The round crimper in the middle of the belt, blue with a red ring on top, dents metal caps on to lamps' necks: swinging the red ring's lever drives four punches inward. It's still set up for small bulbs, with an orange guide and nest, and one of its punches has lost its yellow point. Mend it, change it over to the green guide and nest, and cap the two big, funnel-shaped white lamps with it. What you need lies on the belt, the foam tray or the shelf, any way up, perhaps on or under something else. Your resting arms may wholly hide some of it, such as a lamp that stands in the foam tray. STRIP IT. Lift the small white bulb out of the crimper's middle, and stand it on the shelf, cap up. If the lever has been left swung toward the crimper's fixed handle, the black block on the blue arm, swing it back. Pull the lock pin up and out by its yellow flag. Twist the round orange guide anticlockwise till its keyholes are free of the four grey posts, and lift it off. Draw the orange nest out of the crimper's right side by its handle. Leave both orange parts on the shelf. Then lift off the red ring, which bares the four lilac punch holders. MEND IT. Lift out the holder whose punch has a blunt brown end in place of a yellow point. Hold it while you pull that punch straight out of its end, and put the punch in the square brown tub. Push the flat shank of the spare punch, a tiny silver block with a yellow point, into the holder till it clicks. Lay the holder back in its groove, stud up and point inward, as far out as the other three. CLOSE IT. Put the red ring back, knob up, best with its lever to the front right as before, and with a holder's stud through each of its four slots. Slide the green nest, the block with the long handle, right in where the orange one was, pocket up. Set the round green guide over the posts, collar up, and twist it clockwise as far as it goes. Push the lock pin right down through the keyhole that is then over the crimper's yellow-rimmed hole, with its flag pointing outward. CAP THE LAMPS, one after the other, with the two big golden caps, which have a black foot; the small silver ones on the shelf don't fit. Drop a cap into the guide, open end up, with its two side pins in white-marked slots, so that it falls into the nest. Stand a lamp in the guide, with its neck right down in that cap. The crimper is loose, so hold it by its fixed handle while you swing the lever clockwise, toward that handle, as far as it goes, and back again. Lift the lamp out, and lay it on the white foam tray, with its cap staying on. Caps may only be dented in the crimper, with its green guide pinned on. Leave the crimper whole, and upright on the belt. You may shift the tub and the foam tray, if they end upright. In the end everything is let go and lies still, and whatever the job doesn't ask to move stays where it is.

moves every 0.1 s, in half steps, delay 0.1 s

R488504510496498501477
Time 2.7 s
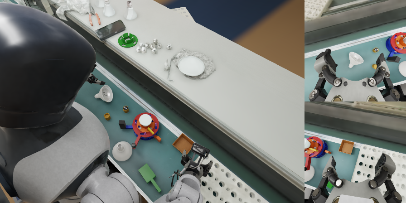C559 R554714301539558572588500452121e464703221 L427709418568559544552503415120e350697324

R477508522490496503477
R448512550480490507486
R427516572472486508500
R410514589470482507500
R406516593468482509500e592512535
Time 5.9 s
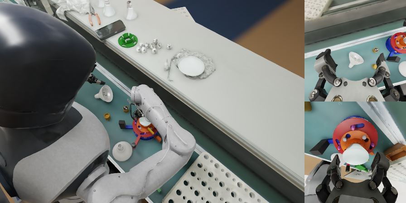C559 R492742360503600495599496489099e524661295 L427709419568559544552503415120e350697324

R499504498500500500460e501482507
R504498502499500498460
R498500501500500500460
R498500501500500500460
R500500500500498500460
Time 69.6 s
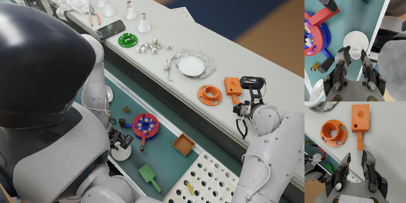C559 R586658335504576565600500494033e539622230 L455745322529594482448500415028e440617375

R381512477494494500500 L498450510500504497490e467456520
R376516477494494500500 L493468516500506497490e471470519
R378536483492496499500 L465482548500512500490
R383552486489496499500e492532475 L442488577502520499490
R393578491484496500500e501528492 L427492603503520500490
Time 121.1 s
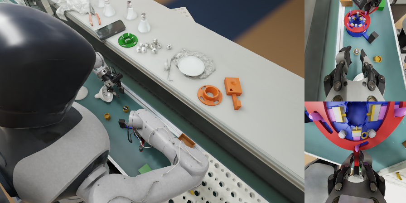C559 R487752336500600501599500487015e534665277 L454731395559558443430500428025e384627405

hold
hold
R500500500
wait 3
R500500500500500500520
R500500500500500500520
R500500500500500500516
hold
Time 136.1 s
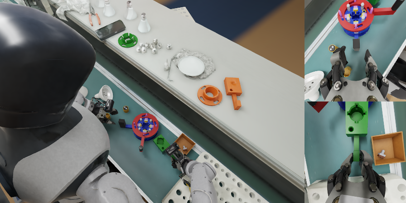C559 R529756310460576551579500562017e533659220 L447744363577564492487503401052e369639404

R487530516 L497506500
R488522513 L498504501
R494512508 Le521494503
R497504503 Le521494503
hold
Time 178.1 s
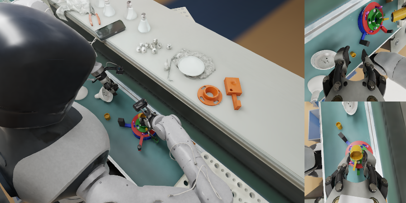C559 R487723358454572553577503563036e542652255 L446724397544586473525460412032e395597395

R501532510464500467490e487498584 L455536561526494546500
R501532510464500467490e480504591 L452538561526492546500
R493530511468500472490 L451540560526492546500e552520493
R496530508470500473490 L452540558526494546500e550532497
R498524507475500477490 L460538552522494542500
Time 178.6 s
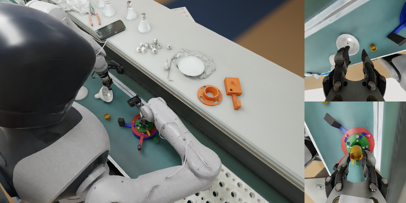C559 R489732358479594525579501561036e538650276 L432734415504600499542498409032e410598390

R498518507479500481490 L460536549522494542500
R498512504487500488490 L467530541518494534500
R500508506494500492490 L475526532515496527500
R501506502 L480518522510498518500
L488514513505500512500
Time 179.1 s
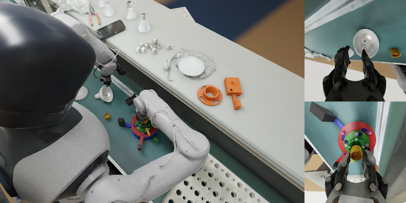C559 R489736359491599512580500561036e533649288 L424741426474595516543526414032e422607388

L492506506502500506500
Le495504507
hold
L502502496
hold
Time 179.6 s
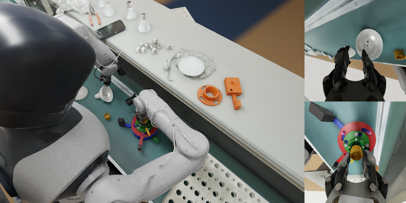C559 R489736360491599512580500561036e533649288 L422742428470594517542529414032e423610389

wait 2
R500510500499498498490
R498520501499496498490
R496526498
R496526498498496501490
R497526497
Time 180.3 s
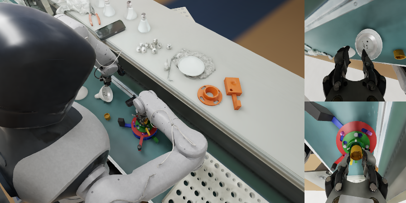C559 R489740360492599511578499562036e532651289 L423742427470594517542529414032e423610389

R497524500
R497520500
R497518500
R499510498500500500514
R500506497500500500509
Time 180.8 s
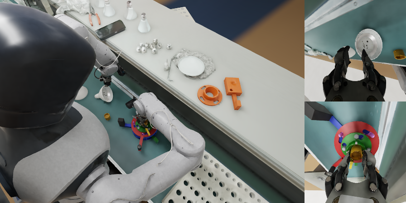C559 R489744360492599511578500563036e531653290 L423742427470594517542529414032e423610389

R499502498500500500506
hold
hold
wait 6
R500488500 L495514504
R500476500 L492528509
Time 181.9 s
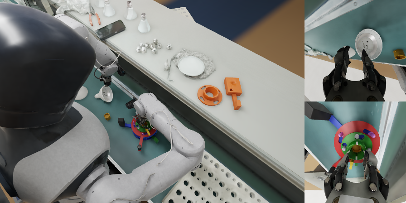C559 R489745359492599510578500563044e531653290 L423742428470594517542529414032e423611389

R501462504 L485542510499498498500
R502456506 L481548511
R504464505 L482538507
R503476503 L490524503
R501488502 L495510504500500500467
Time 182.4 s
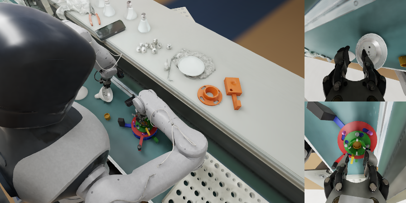C559 R489737359492599510578500563044e532650289 L420751430470594517543529414032e423618392

R503492503 L497504503500500500467
R503496503 L498502501500498500481
R501496502 L497500500500498500495
R501496502 L497500500500500500495
R501496502 L498500501500500500495
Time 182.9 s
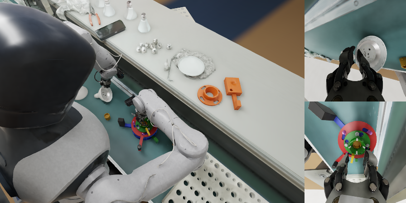C559 R489737359492599510578500563044e532649289 L419752430470594516543529414005e423619392

hold
hold
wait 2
R505500493504500505500 L500484500
R510500484509500508500 L500468500
R525500461521502516500 L506452498500502497495
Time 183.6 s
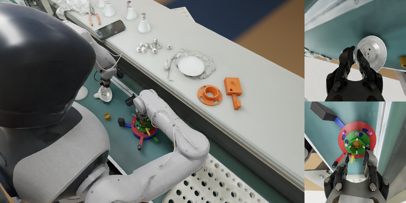C559 R489736359490599513578500563044e534649285 L419751430470594516543529414005e423617391

R530502443531504524500 L509446495
R543506427532506528500 L529446478500510487495
R544504421533504530500 L546450461498518479495e470432489
R545504420534506528500e502520326 L565446437495526470495e456426488
R545506420534508528500e483518337 L579442426492530462495
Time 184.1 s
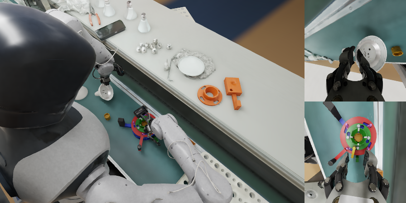C559 R497734346469585542578498563044e542651253 L426738424482597517537523410005e418603388

R542508425530508530500 L585440421491532461495
R540508432526506525500 L582438423493530461495
R536510446521506519500 L582438420493530461495
R529510454516504516500 L582438420493532461495e438464498
R518510469509502511500 L582440420493532461495e434476506
